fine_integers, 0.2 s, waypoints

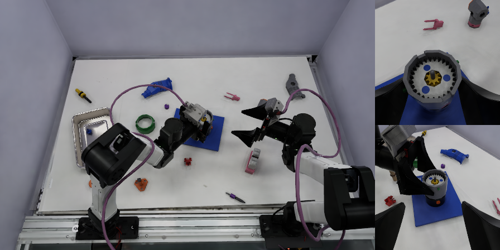R 306 -144 181, 47 88 0, 88 -47 1, 86. L 366 -23 93, 73 -67 -14, -68 -73 -1, 68. Camera -155 47 969, 50 -1 -87, -1 -100 1
30612,-14374,18069,-15557,-9468,-15630,8558,36613,-2307,9290,19251,-7636,16725,6840

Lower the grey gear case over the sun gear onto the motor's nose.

30615,-14373,18080,-15535,-9482,-15653,8618,36515,-2312,8251,19504,-7733,16502,2798
